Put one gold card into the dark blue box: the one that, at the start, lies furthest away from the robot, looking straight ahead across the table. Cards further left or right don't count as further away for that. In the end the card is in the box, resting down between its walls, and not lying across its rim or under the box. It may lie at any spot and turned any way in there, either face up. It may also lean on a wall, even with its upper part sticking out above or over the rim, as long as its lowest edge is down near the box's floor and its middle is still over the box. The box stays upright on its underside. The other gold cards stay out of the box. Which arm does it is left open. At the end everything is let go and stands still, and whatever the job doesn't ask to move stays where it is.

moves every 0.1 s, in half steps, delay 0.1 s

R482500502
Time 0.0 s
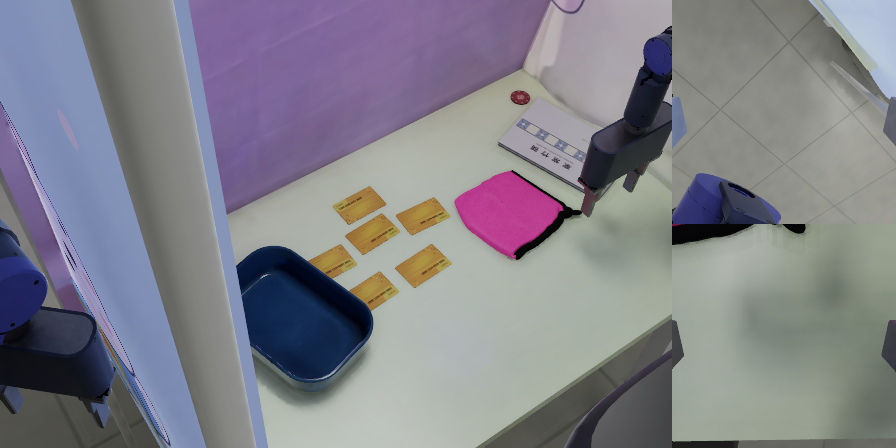C552 R617773479502600500584499555090e656758436 L428708351501600499599499483090e400700313

R463498509
R445496511504500505500
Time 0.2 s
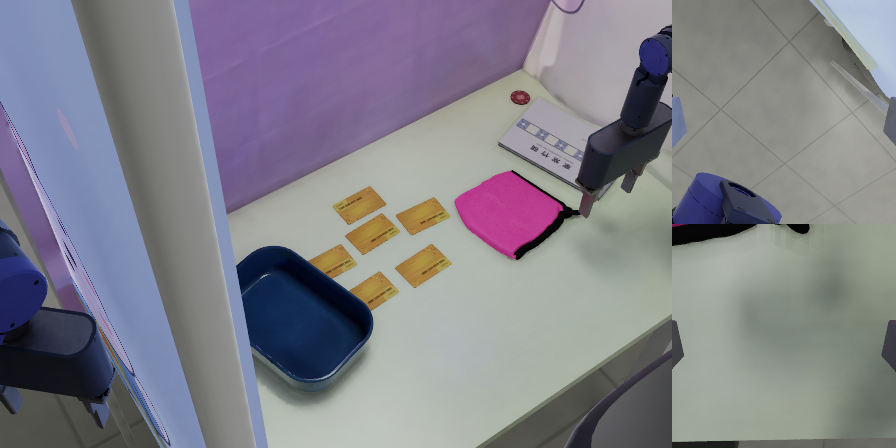C552 R614774479502600500584498555090e654757436 L428708351501600499599499483090e400700313

R433496513504500505500
R415496515504498505500
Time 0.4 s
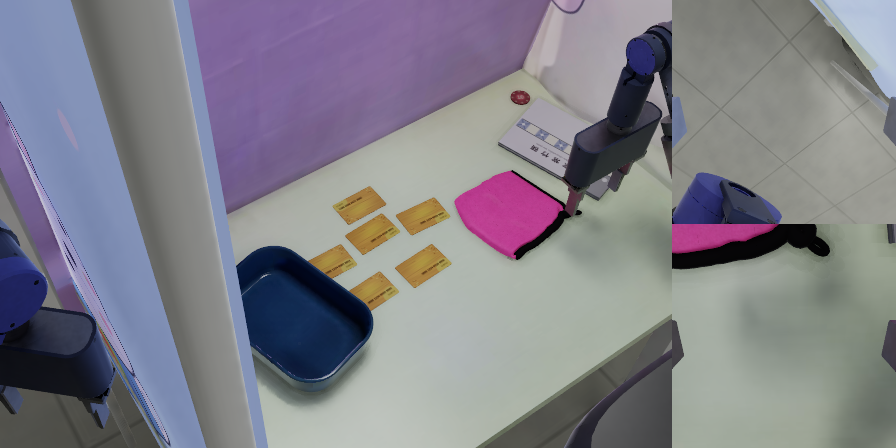C552 R607774480501600501584499555090e649757437 L428708351501600499599499483090e400700313

R402496516506498506500
R397496518506498506500
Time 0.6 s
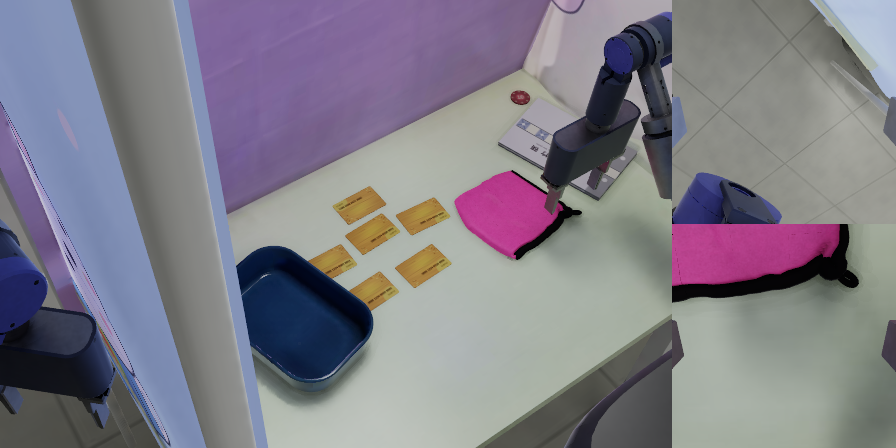C552 R597774482499600502583500555090e642755437 L428708351501600499599499483090e400700313

R393496515504498505500
R392498514504500505500
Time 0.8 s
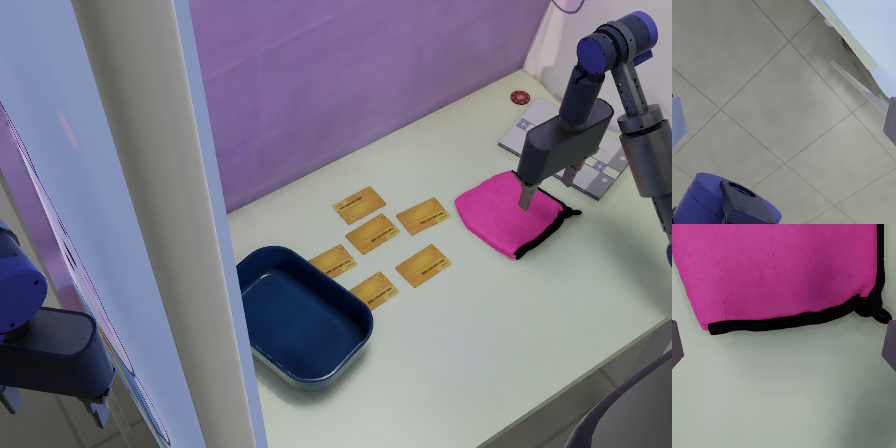C552 R586774483497600503583500556090e635753437 L428708351501600499599499483090e400700313

R392498514506500506500
R393498515506498506500
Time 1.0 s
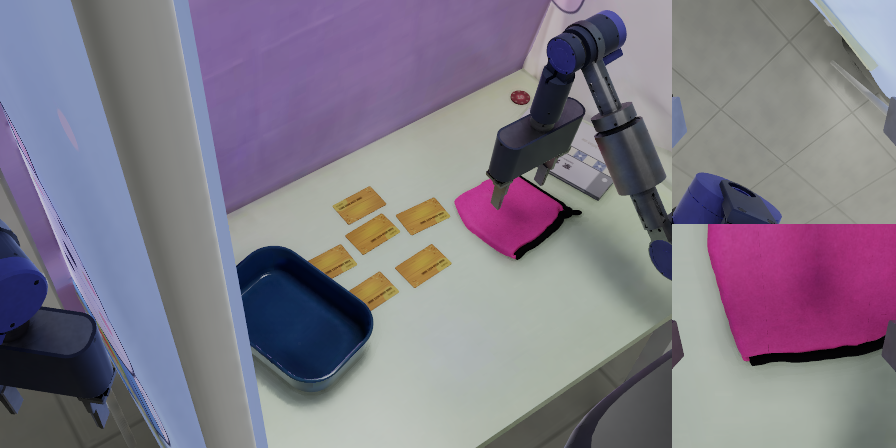C552 R574775484496600505583501555090e628751436 L428708351501600499599499483090e400700313

R393498515506498506500
R392500514504500508500
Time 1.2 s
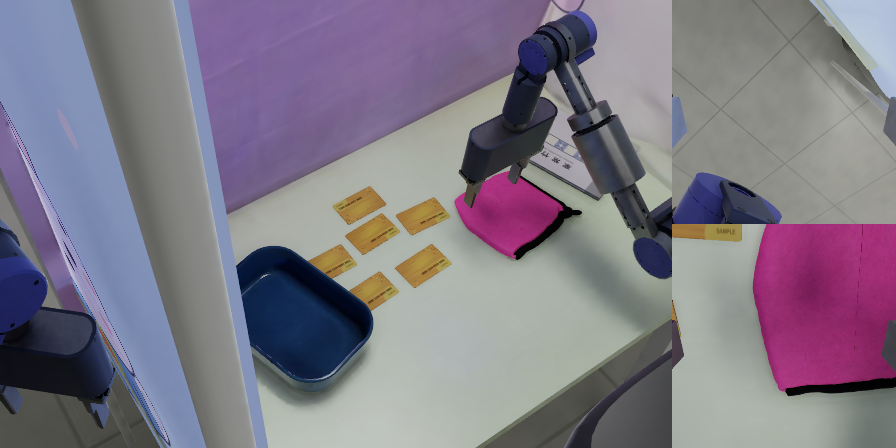C552 R563775486494600506583501556090e621748436 L428708351501600499599499483090e400700313

R392502514504500508500
R393504515504498505500
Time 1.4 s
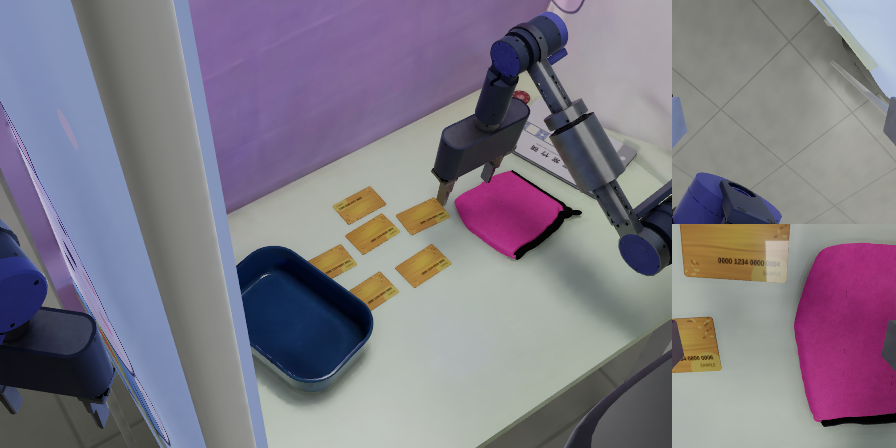C552 R552776487492599508583503556090e615744435 L428708351501600499599499483090e400700313

R393506515504498505500
R394510518506498506500
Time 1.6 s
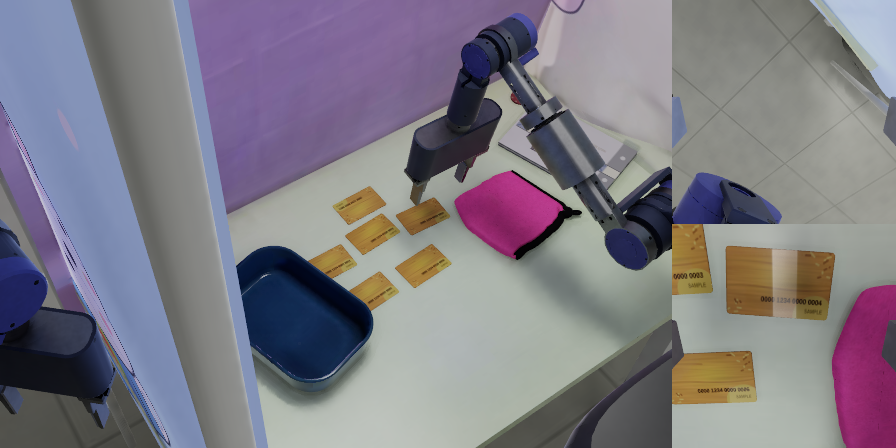C552 R540778488490599509583503556090e609740435 L428708351501600499599499483090e400700313

R396514519506498506500
R410520519504500505500
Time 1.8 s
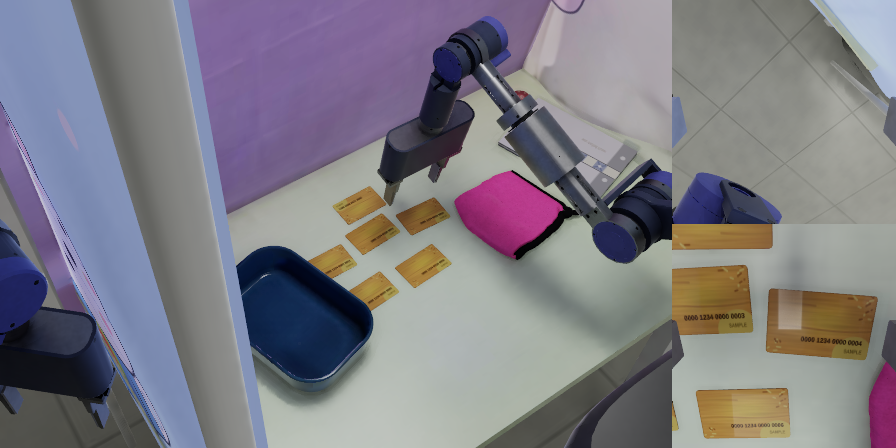C552 R529780490489599510582504557090e604736435 L428708351501600499599499483090e400700313

R423526518
R443526520
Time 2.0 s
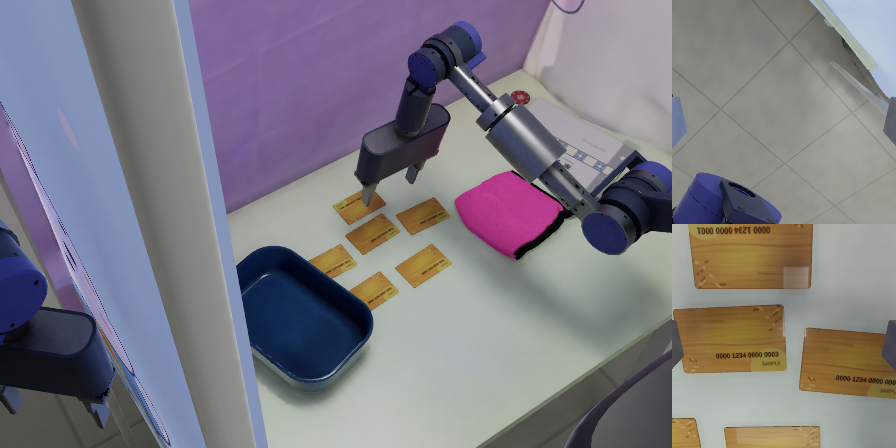C552 R521784492488599511582504556090e600731436 L428708351501600499599499483090e400700313

R459524518
R474520517
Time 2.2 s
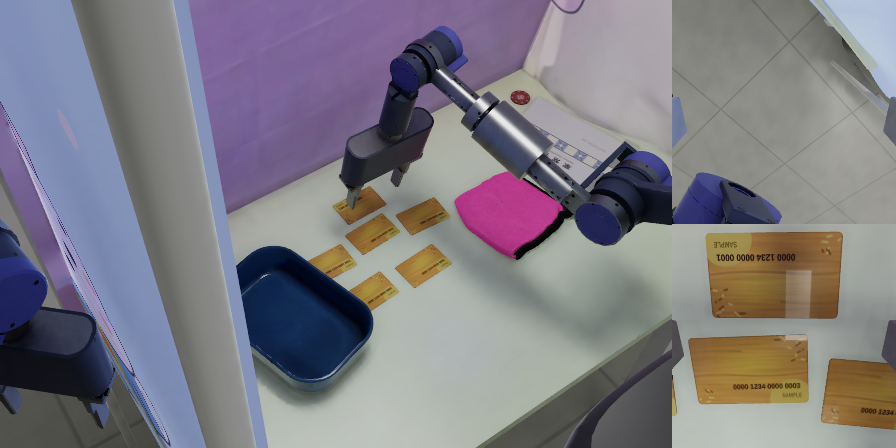C552 R517787493488599511582504557090e597728437 L428708351501600499599499483090e400700313

R487514513
R493504510
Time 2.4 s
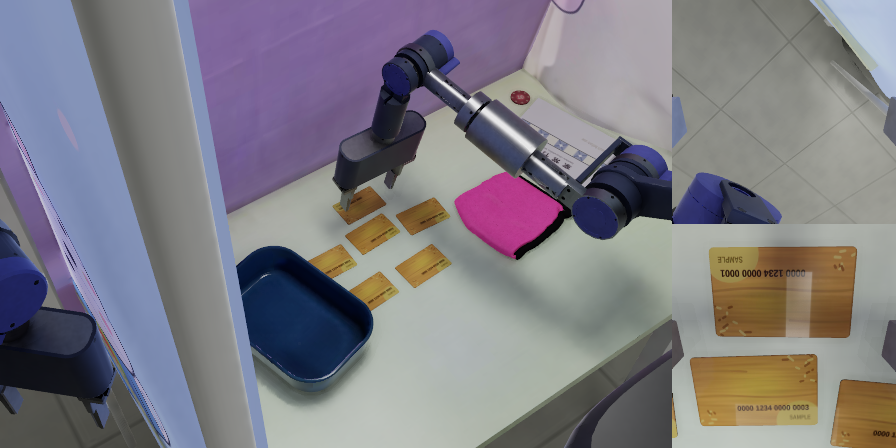C552 R516790494488599511582504557090e596726438 L428708351501600499599499483090e400700313

R496496507
R497494505
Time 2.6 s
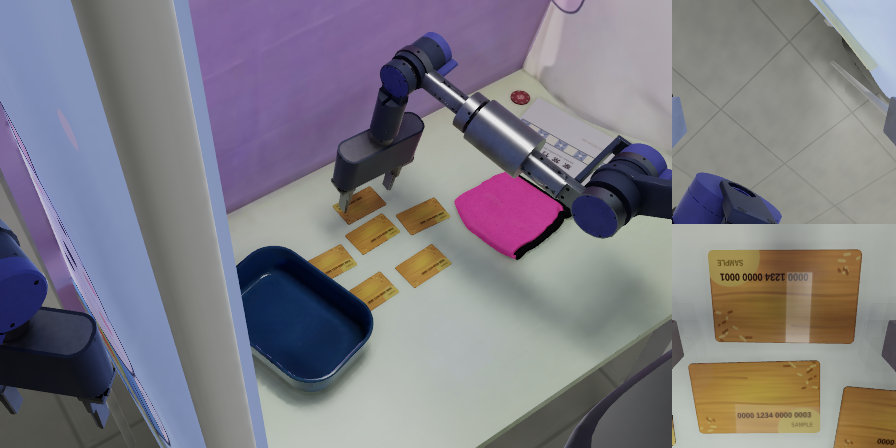C552 R515790494488599511582504557090e596726438 L428708351501600499599499483090e400700313

R498494503
R497494505
R498498503
hold
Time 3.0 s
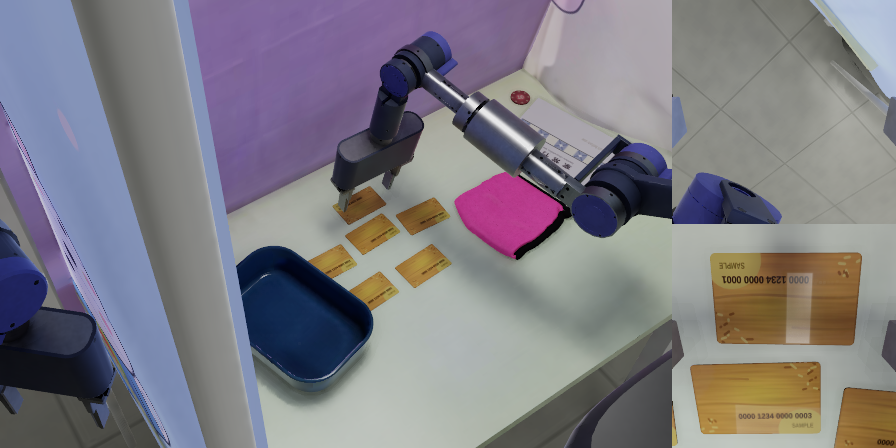C552 R515789495488599511582504557090e596726438 L428708351501600499599499483090e400700313

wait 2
R499508509
R498518521501500503500
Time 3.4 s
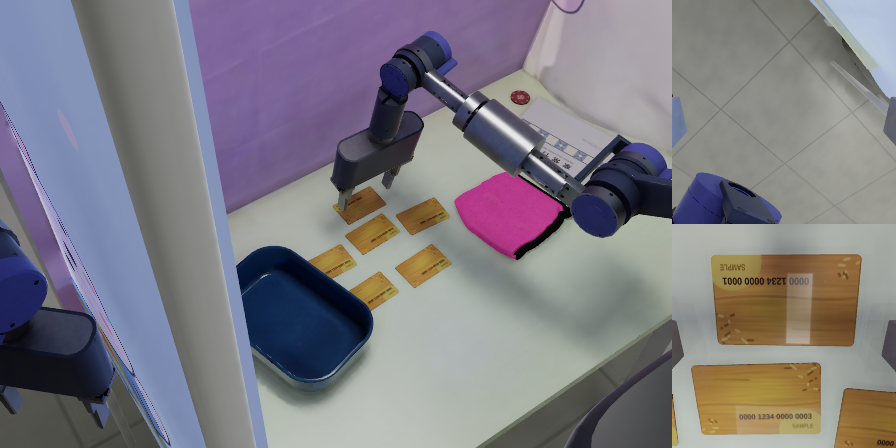C552 R515790495487599511582504557090e596726438 L428708351501600499599499483090e400700313

R499522519
R499524512
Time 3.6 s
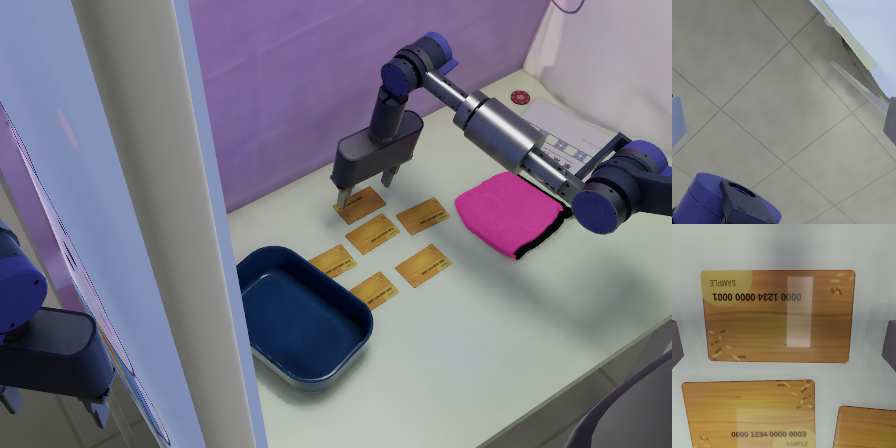C552 R515792498486598512582505557090e597725439 L428708351501600499599499483090e400700313

R498522506
R498518503
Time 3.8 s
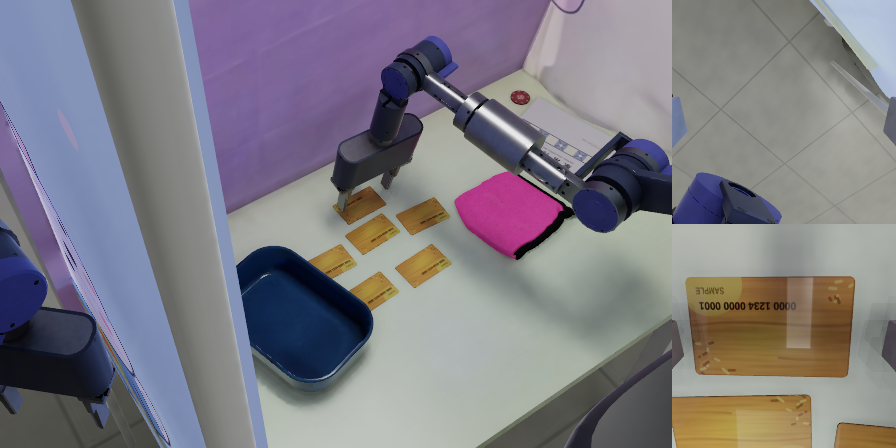C552 R515795498486598512582505557090e597725439 L428708351501600499599499483090e400700313

R499512502
R500506500
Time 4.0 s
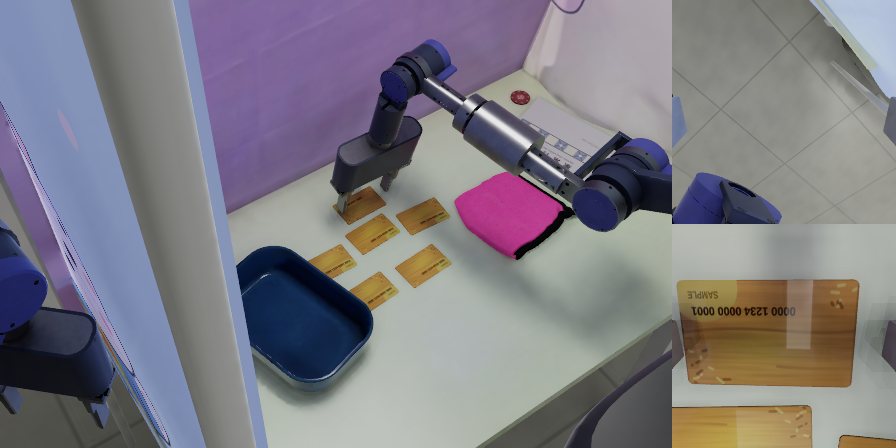C552 R515796499486598512582505557090e597725440 L428708351501600499599499483090e400700313

R498504499
R498504499
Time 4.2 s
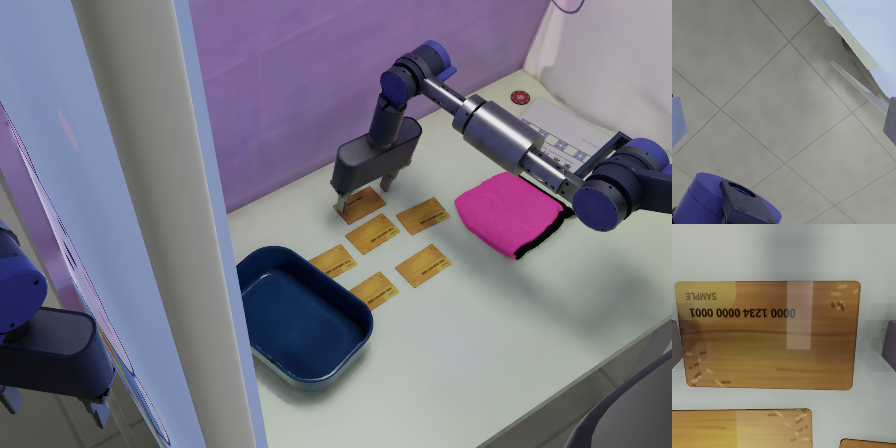C552 R515797499486598512582505557090e597725440 L428708351501600499599499483090e400700313

R498504499
R498504499
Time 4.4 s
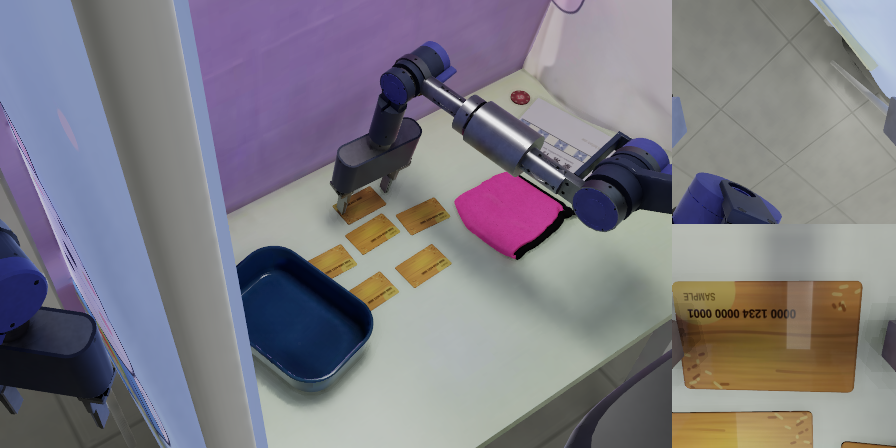C552 R514797499486598512582505557090e597725440 L428708351501600499599499483090e400700313

hold
hold
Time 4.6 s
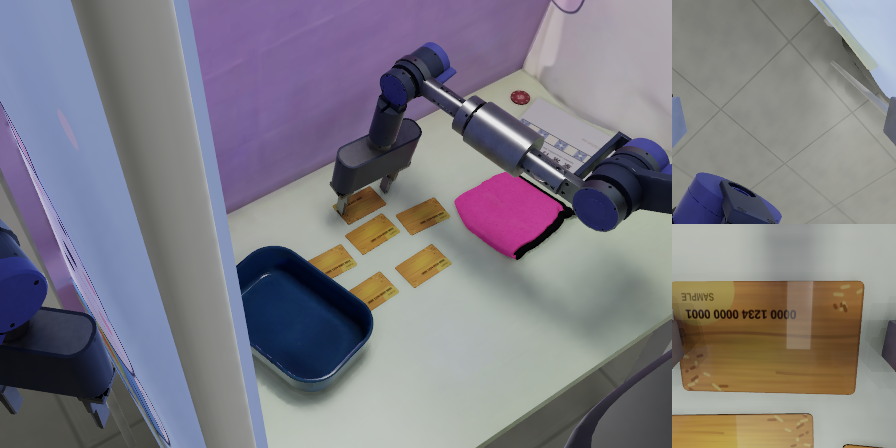C552 R515797499486598512582505557090e597725440 L428708351501600499599499483090e400700313

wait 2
R497500498
R495500497
R495502497
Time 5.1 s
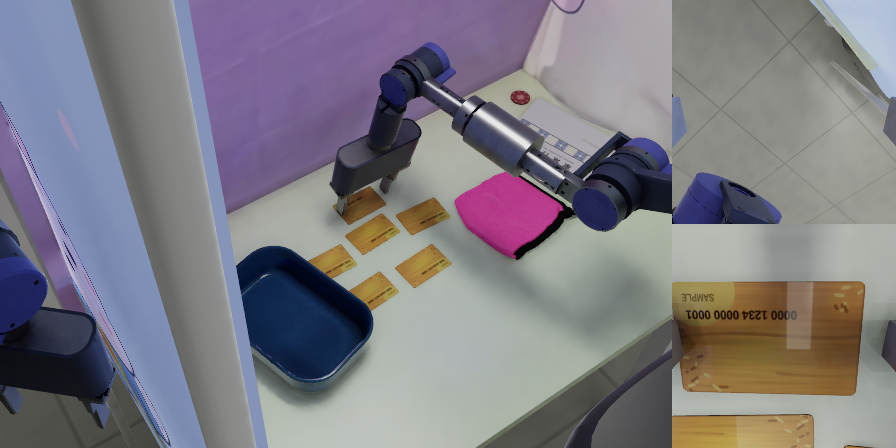C552 R514797499486598512582505557090e596725440 L428708351501600499599499483090e400700313

R495502497
R493500496
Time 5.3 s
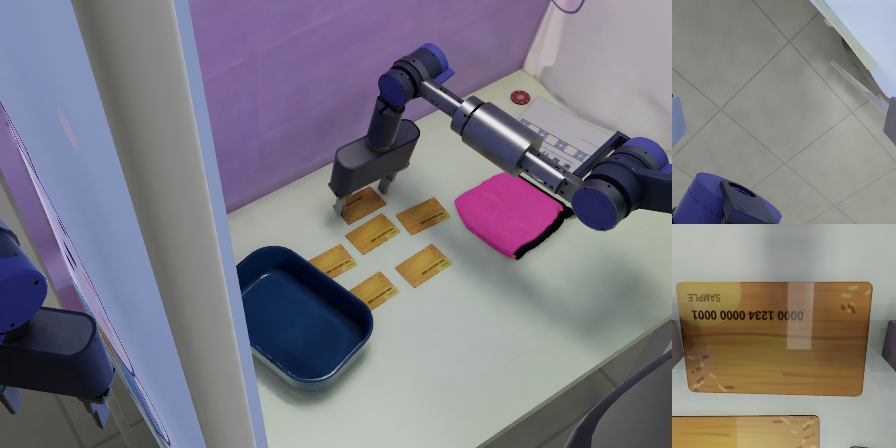C552 R514798498486598512582505556090e596724440 L428708351501600499599499483090e400700313

R492500494
R492502494
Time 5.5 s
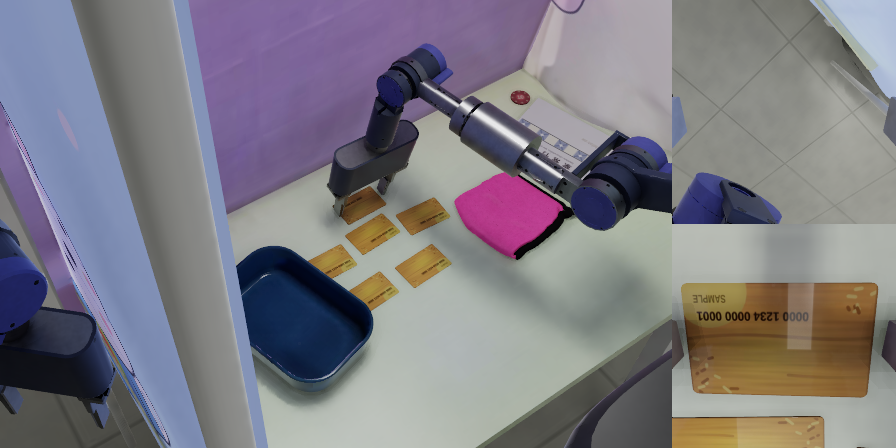C552 R513798498486598512582505557090e596724439 L428708351501600499599499483090e400700313

R493502496501500498500
R496502495502500497500
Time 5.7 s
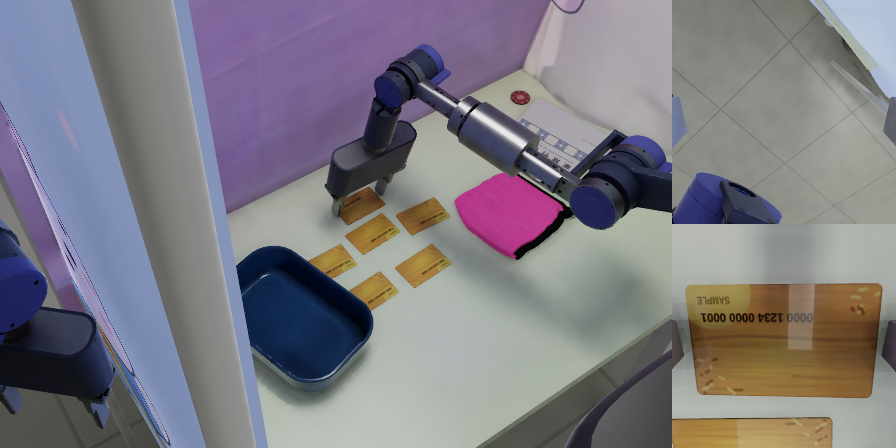C552 R512798497487598512582504557090e595723439 L428708351501600499599499483090e400700313

R498504496503500495500
R498506499
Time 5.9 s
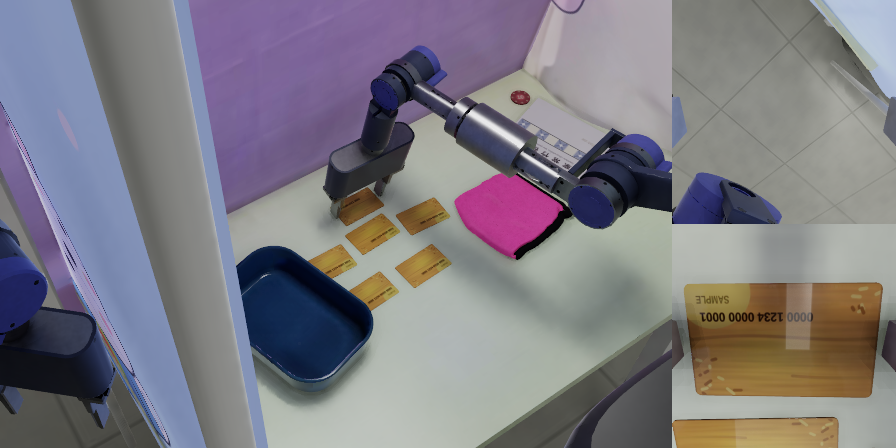C552 R512798497488598513582502557090e594722439 L428708351501600499599499483090e400700313

R498504499502500497500
hold
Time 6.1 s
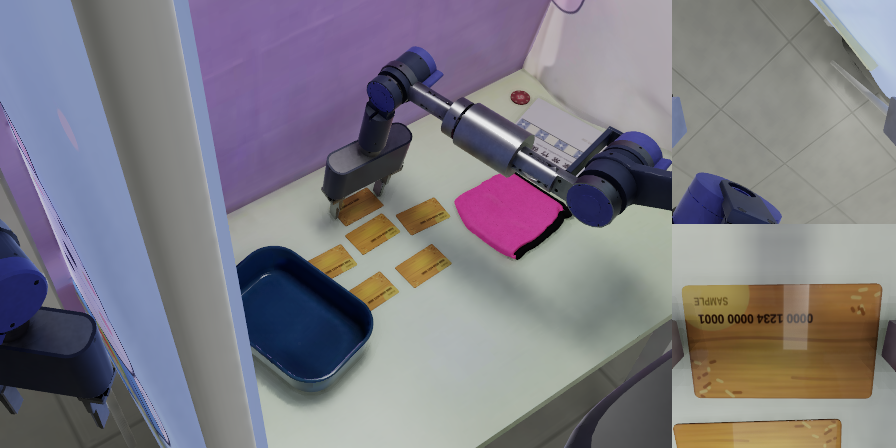C552 R511798497489598514583501556090e593721439 L428708351501600499599499483090e400700313

hold
hold
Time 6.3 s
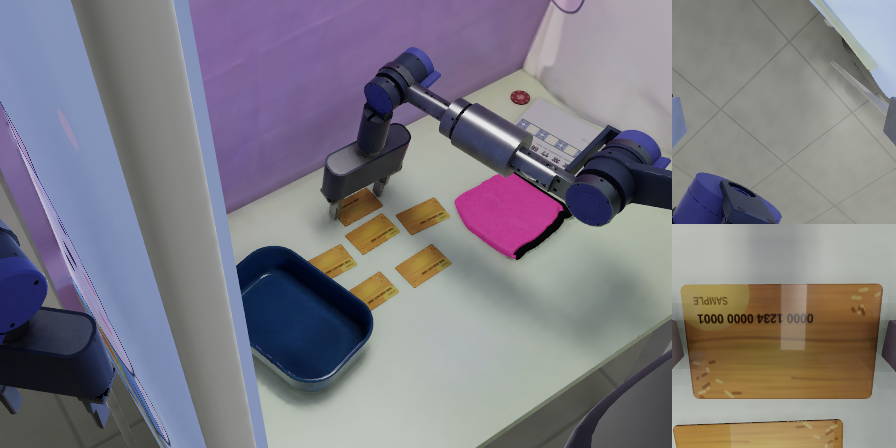C552 R511798497490598514582500557090e593721439 L428708351501600499599499483090e400700313

hold
R500500500500500500495
R499500502500500500495
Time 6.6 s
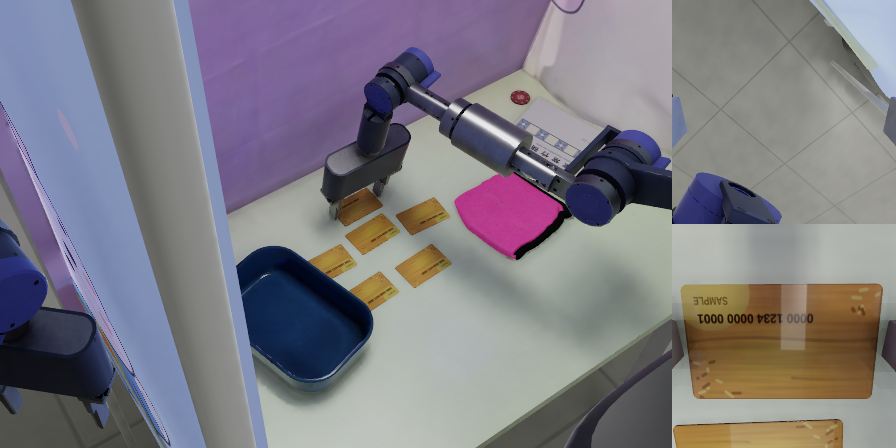C552 R511798497490598514582500557088e593721439 L428708351501600499599499483090e400700313

R500500500500500500493
R500500500500500500495
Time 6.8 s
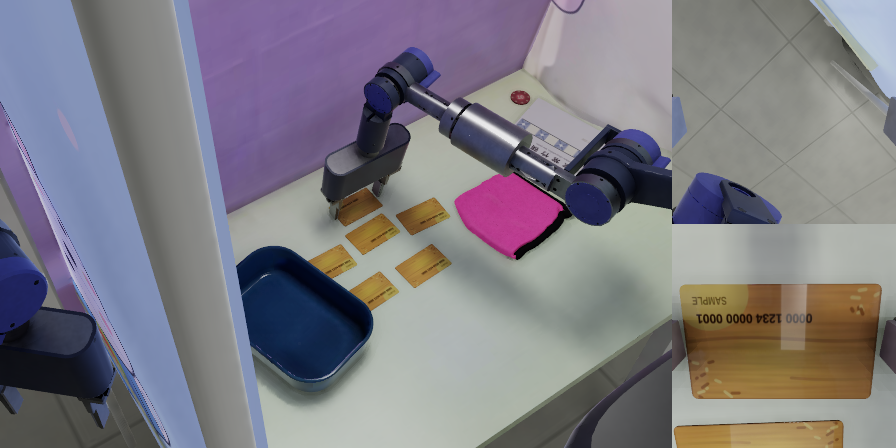C552 R511798497490598514582500557087e593721439 L428708351501600499599499483090e400700313

R500500500500500500495
R500500500500500500507
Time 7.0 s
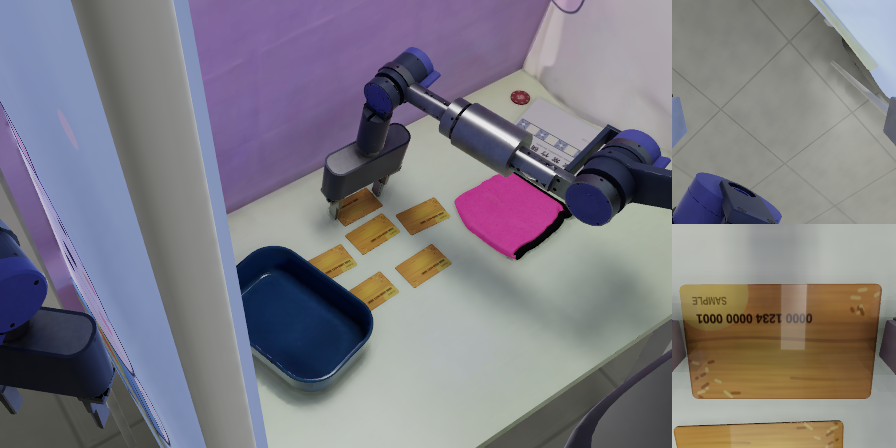C552 R511798497490598514582501557087e593721439 L428708351501600499599499483090e400700313

hold
hold
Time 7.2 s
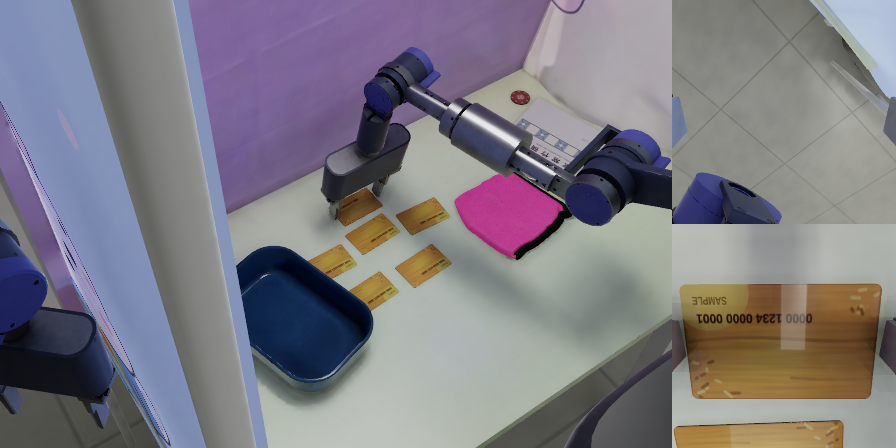C552 R511798497490598514582501557087e593721439 L428708351501600499599499483090e400700313

hold
R501486498500500500490
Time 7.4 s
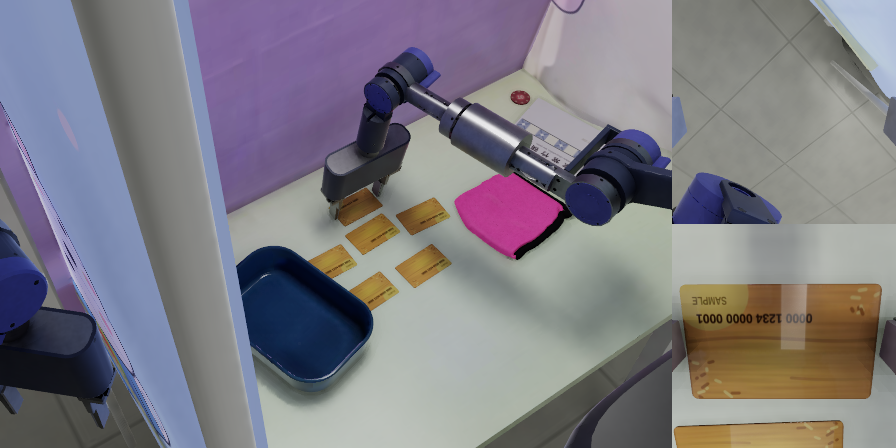C552 R511798497490598514582501557087e593721439 L428708351501600499599499483090e400700313

R501474496
R498458484500498500490
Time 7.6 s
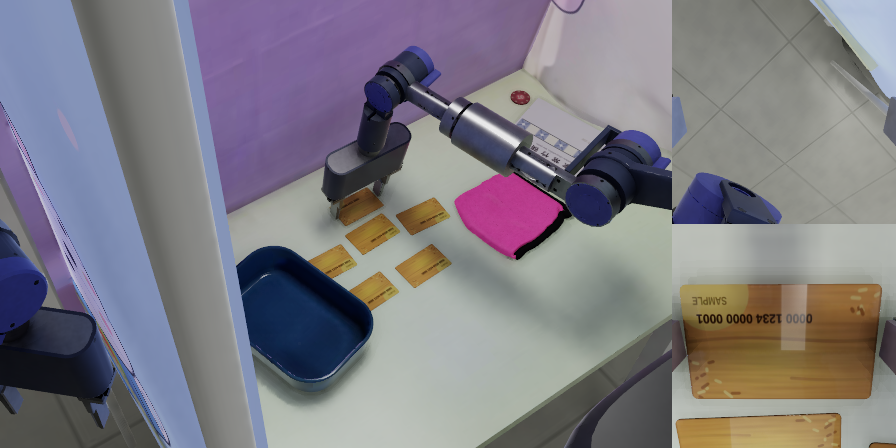C552 R511796496490598514582501557087e593721438 L428708351501600499599499483090e400700313

R498446474500496500490
R490440454500492500490
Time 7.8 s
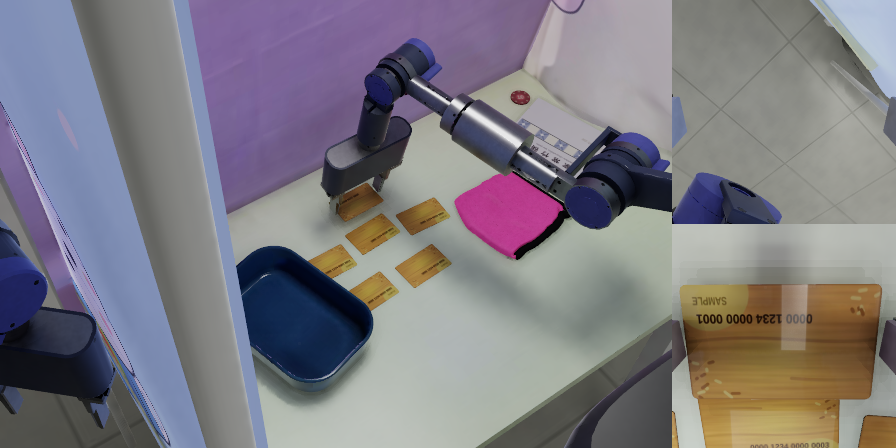C552 R511789494489598514582501557087e593722437 L428708351501600499599499483090e400700313

R481436435500490500490
R471446421500488500490
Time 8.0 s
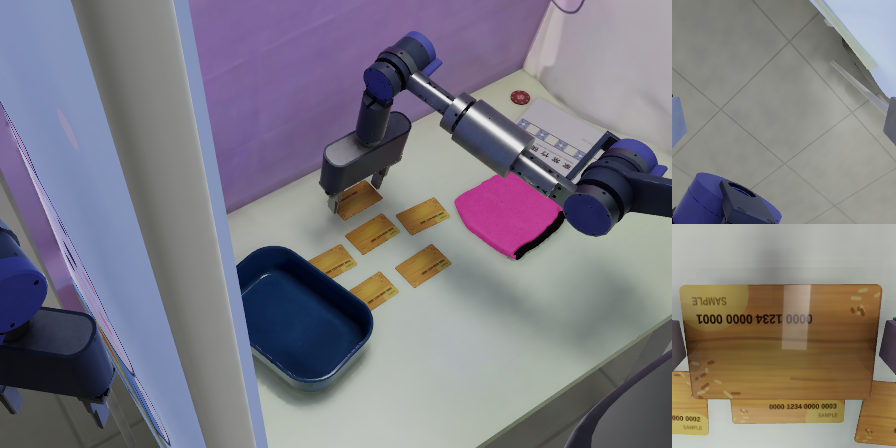C552 R509782487489598513580501560087e591723434 L428708351501600499599499483090e400700313

R464456411500486500490
R459466407500488500490
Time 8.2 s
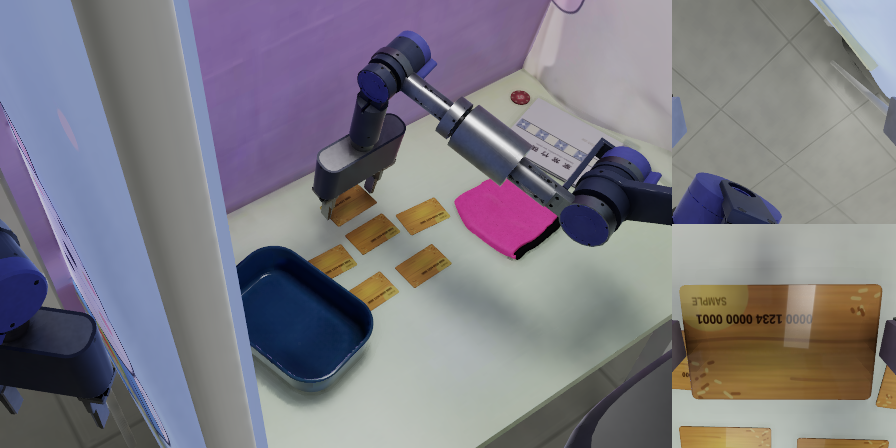C552 R505778478488598513576501564087e589723429 L428708351501600499599499483090e400700313

R455476405500488500490
R454484404500486500490
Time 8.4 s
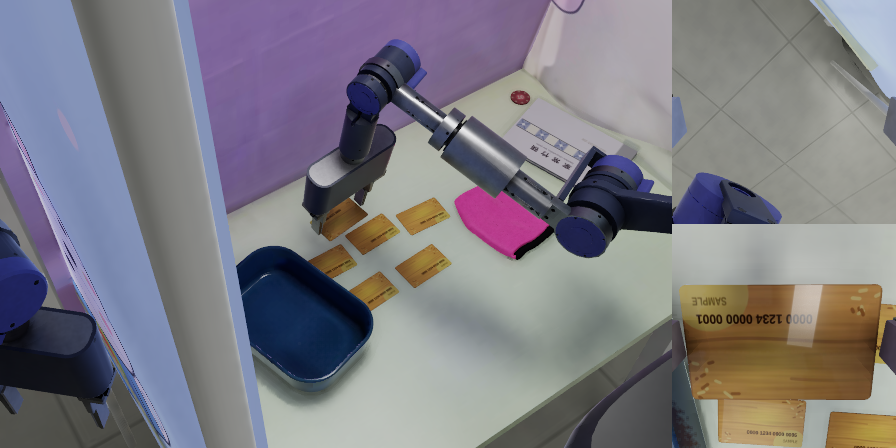C552 R501776467488599512573500568087e587723424 L428708351501600499599499483090e400700313

R452490403500486500490
R453498406501488498490
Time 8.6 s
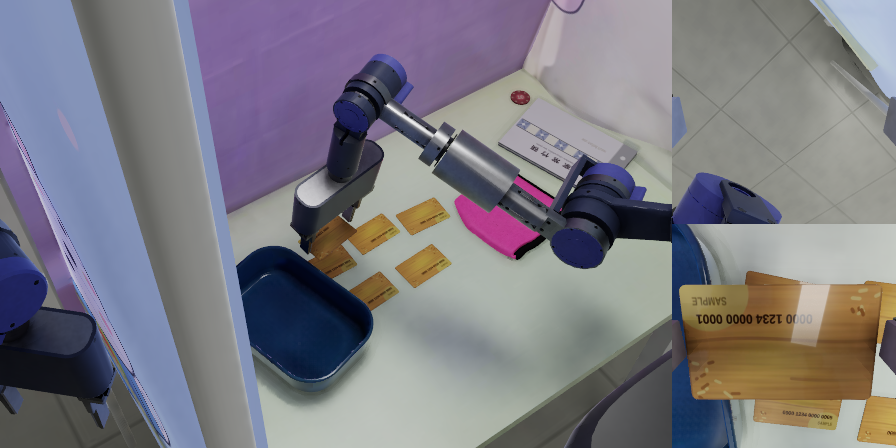C552 R496774457488599512570500572087e584722419 L428708351501600499599499483090e400700313

R453502408501488498490
R459506422500492500490
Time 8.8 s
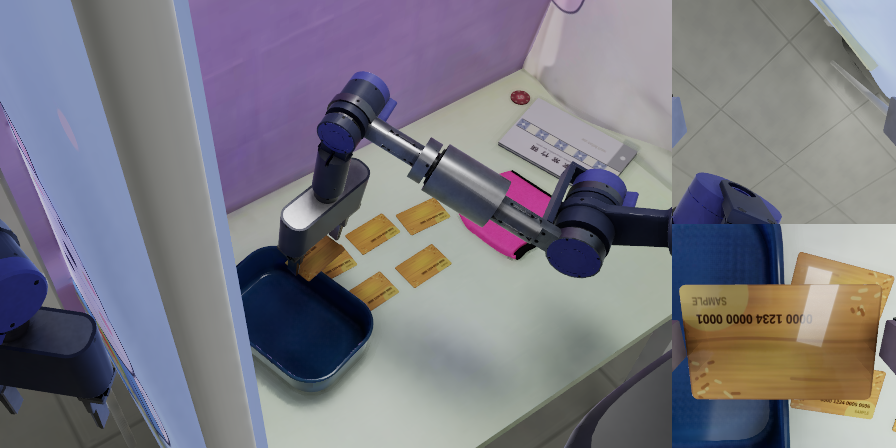C552 R491775447488599511566500575087e581720415 L428708351501600499599499483090e400700313

R465512433500496500490
R475512452
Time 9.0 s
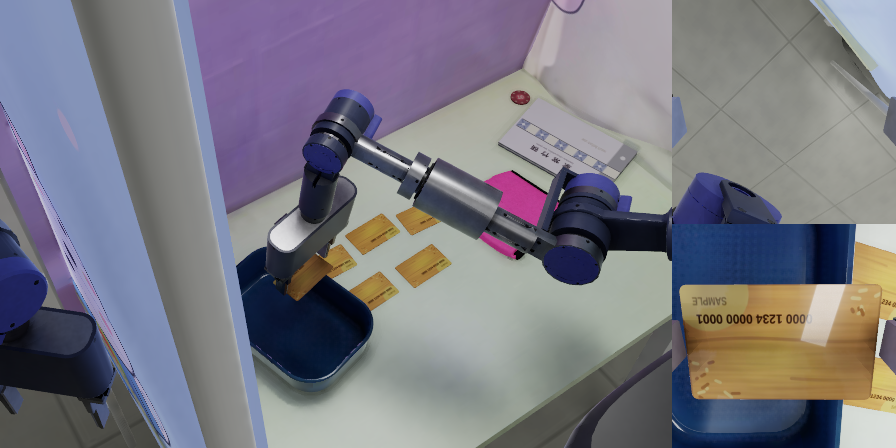C552 R487776440488599511565500576087e579718411 L428708351501600499599499483090e400700313

R483512467e496496495
R492506483e501502503
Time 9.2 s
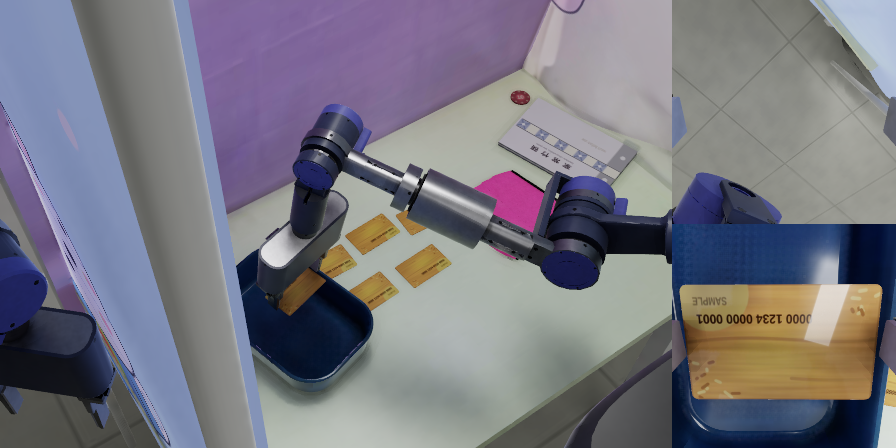C552 R485777436488599511565500576087e579717410 L428708351501600499599499483090e400700313

hold
hold
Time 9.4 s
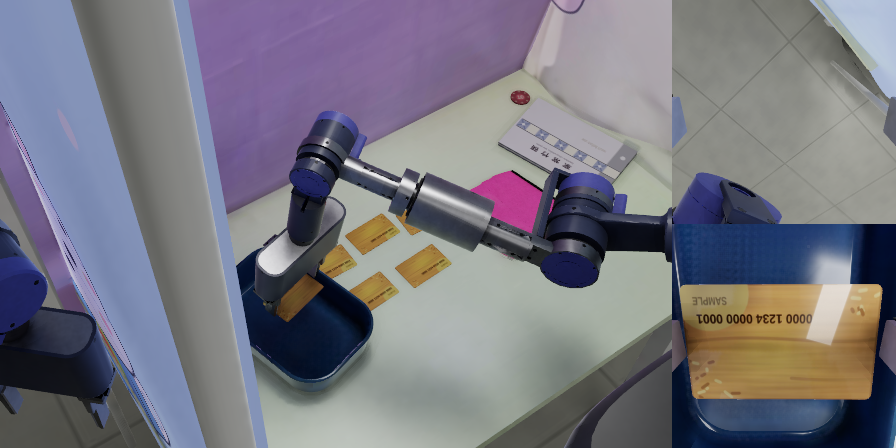C552 R485777435488599511565499576087e578717410 L428708351501600499599499483090e400700313

hold
R495514489
R490530479
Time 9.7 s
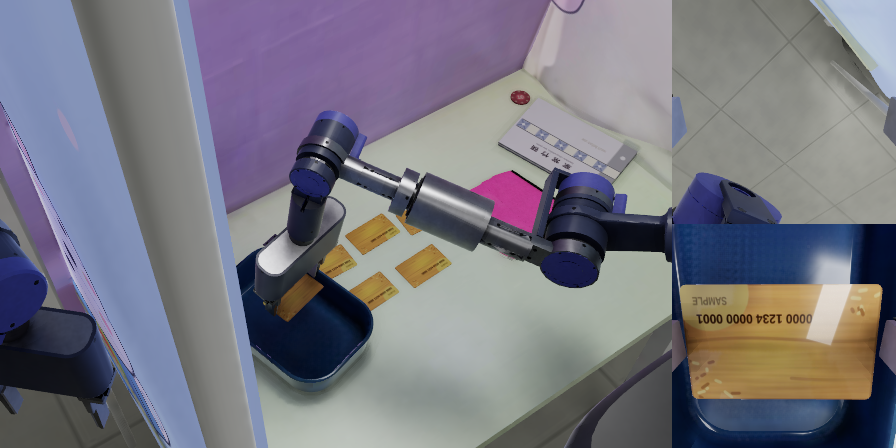C552 R484778435487599512565499576087e578717410 L428708351501600499599499483090e400700313

R493548486
R499562494
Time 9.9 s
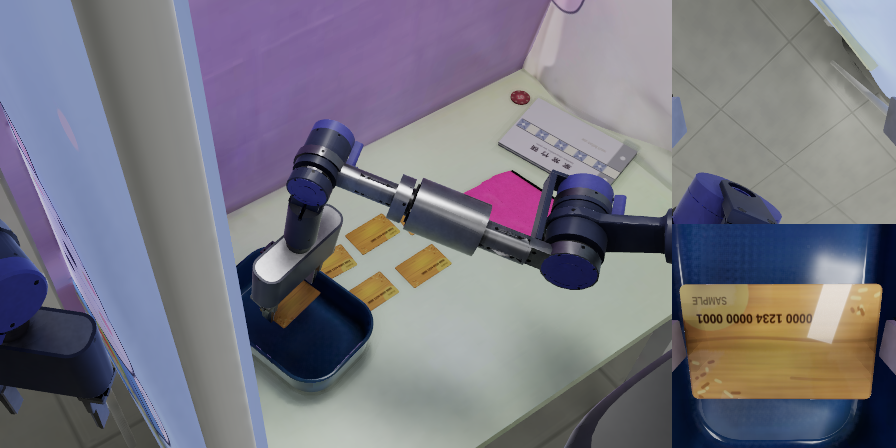C552 R483782433487598512565500576087e578717409 L428708351501600499599499483090e400700313

R501560498
R501550498
